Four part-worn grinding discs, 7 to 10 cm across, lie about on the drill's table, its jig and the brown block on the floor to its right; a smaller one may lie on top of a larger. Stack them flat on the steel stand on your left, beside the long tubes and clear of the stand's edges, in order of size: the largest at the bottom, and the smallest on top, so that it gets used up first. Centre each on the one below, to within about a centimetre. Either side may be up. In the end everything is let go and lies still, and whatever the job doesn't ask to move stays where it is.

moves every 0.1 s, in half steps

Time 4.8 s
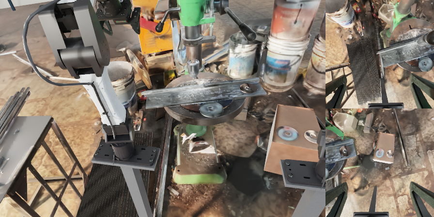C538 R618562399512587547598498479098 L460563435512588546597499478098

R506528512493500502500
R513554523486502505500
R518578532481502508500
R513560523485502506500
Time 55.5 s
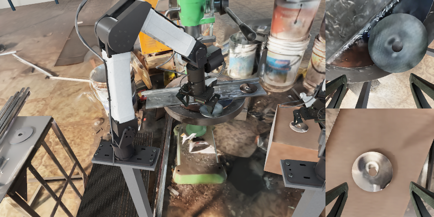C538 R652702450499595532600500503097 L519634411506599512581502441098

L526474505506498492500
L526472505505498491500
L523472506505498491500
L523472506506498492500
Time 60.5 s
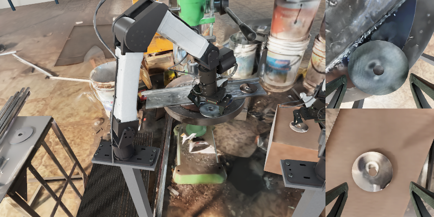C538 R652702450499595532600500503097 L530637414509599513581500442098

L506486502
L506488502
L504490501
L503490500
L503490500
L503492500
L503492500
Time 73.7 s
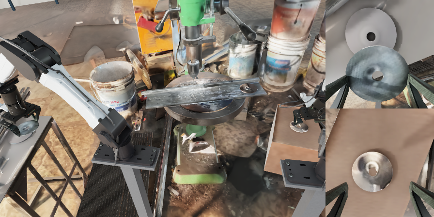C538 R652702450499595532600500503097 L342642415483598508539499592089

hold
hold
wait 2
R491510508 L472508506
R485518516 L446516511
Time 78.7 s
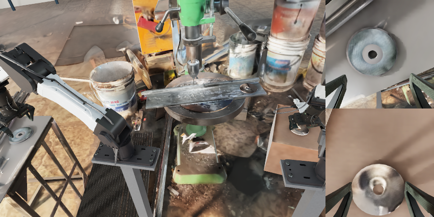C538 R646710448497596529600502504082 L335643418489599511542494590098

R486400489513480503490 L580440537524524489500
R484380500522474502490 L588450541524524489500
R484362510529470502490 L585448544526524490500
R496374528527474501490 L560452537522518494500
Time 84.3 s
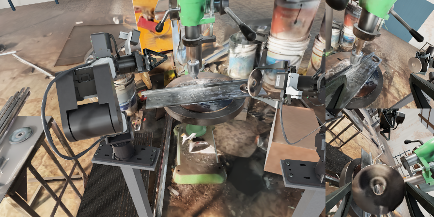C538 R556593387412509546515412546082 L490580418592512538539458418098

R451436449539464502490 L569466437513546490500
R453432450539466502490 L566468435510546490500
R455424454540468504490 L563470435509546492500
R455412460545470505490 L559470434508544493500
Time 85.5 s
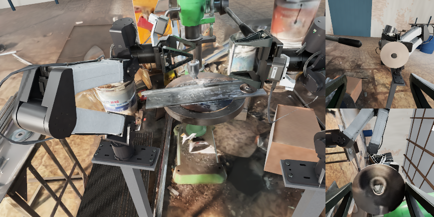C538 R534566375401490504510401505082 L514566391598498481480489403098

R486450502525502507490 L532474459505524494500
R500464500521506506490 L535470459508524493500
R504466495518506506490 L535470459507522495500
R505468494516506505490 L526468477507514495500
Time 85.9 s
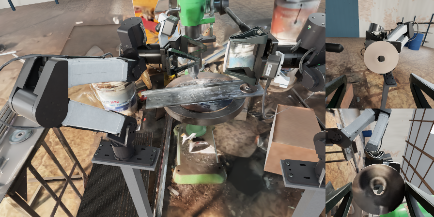C538 R532565376401490504511401502082 L519565384594496466466491406098

R505470494515504507490 L525468484509508492500
R505468494516504505490 L527474488508504493500
R505474494512504504490 L527476491507502495500
R504484495508502503490 L527474495508500493500
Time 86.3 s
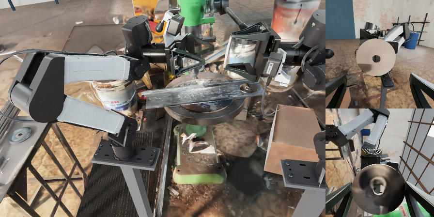C538 R533562375401487505513401496082 L522564380592496462461493408098

R501494498 L524476499508500493500
R502500501 L521476499507500495500
L520474498507500495500
L521474496508500493500
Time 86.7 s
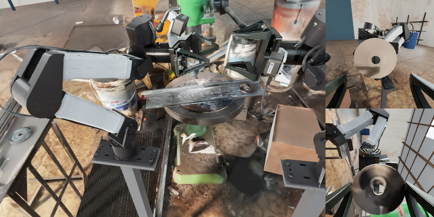C538 R533561375401486505513401494082 L525564379592495460460495408098

L518478499507500495500
L513480503505498497500
L509478505504498495500
L508478503
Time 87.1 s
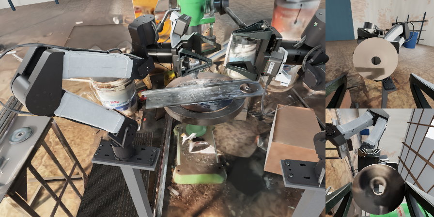C538 R533561375401486505514401494082 L526564379592495460460496408098

L506478502
L506480502
L506482502
L503490502
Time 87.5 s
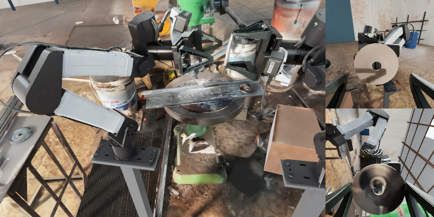C538 R533561375401486505514401494082 L527561379592495461460498408098

L502496501
hold
hold
hold
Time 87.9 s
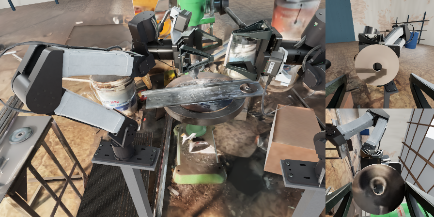C538 R533561375401486505514401494082 L527561379592494461461498408098

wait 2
L512494497
L522490494
L524492496
L521498499
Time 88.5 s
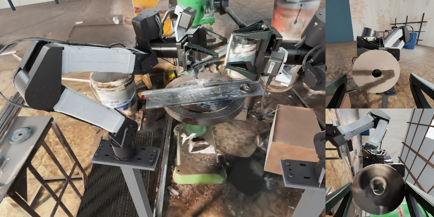C538 R533561375401486505514401494082 L530559378591494459459497409098

L518502499
L518502499
L513502500
L513502500
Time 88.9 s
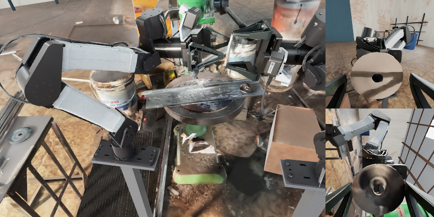C538 R533561375401486504513401494082 L532560377591494460460496409098

L514504498
L517504498
L513504500
L506502502
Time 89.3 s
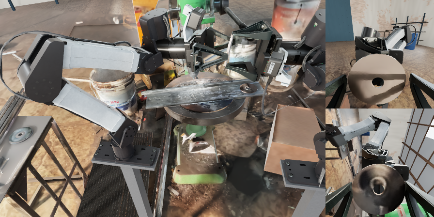C538 R533561375401486505513401495082 L534560376591494460460496409098

L503502502
hold
hold
hold
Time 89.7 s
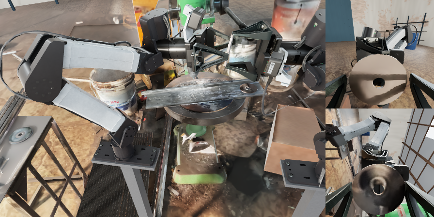C538 R533561375401486505513401495082 L534560376592494461460496408098

L500502500506500499469
L500502500503500500469
L500500500503500500485
L499500502500500500488
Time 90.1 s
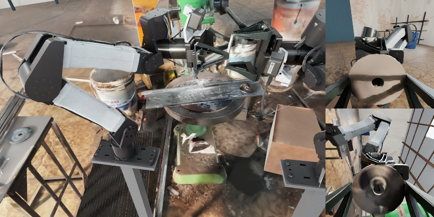C538 R533561375401486505513401494082 L534560376592495460460498408080

L499500502500500500488
L499500502500500500488
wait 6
R500500500500500500516
R500500500500500500516
R500498500500500500512
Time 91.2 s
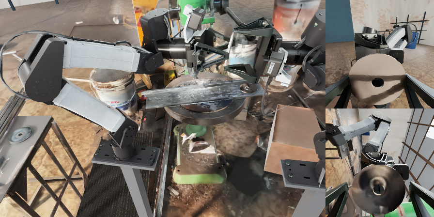C538 R533561375401486505513401494097 L534560376592495460460498408080

hold
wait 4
R518502494 L488498506
R535506487 L473496512
R557520492490512500500 L452502529496492505490
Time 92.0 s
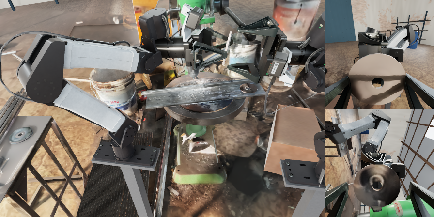C538 R537561375401486507514401493097 L533560379593495462462498407080

R568532497476522499500 L436510536491488508490
R548526497478518498500 L449514523491492505490
R544524502477520500496 L456534527483488512490
R550528511476524501500 L458554538475482519490
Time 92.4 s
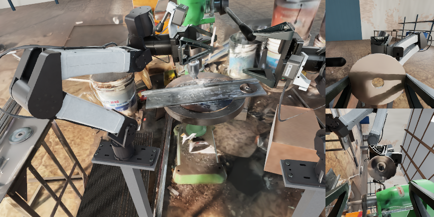C538 R546565375403487522513401500095 L525560386596497472472494404080

R541524509480520502500 L464546533478482516490
R541528512476520504500 L461544533480480512490
R546534516472526506500 L456550539476476514490
R536528513475520506500 L465546531479480511490
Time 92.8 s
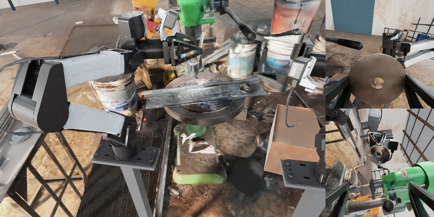C538 R554569379408489538516402510094 L518565394599501486487482402080

R536526513477520507500 L464546530480480510490
R541532519473524509500 L456552537476474511490
R547538527467528512500 L446558546472468513490
R548536530468528515500 L443558547473466512490
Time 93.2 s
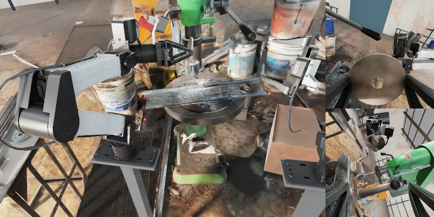C538 R561574382415492553523405522094 L511570402600507504506468405080

R547534534466528517500 L443556544477466510490
R547534537464530517500 L442554541477466510490
R544532542464530517500 L442554538478466508490
R544524545469530514500 L441552540478466508490
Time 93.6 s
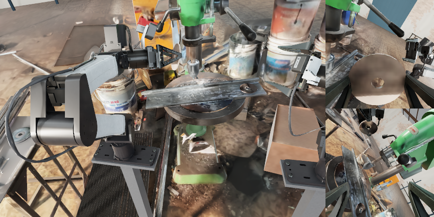C538 R568582388424498565537416541094 L501577410596515523527454415080

R543518549470530512500 L438550540480464510490
R544516555470530512500 L437550542480464510490
R542514556470530509500 L434544542483464509490
R541518558465528508500 L432538541484464510490
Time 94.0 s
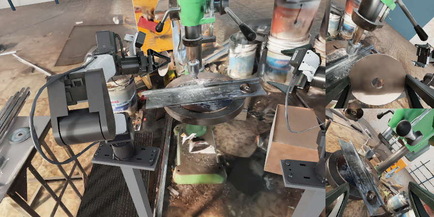C538 R574588395434508574550431552094 L490586417588524541547444432080

R537518557464528507500 L428534540484464510490
R531518557465526506500 L426528539486464512490
R522506543479518501500 L452516526493476509490
R521508542479518501500 L449518523491478511490
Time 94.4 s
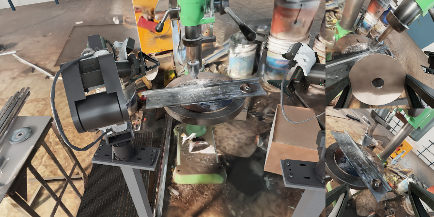C538 R578594403442522579559445559094 L480591422578533553560439449080

R518514545473518502500 L440522524485474509490
R514508537479514501500 L450516522491478508490
R516510541477516500500 L445520518488478509490
R515514542473516499500 L436524516484476508490
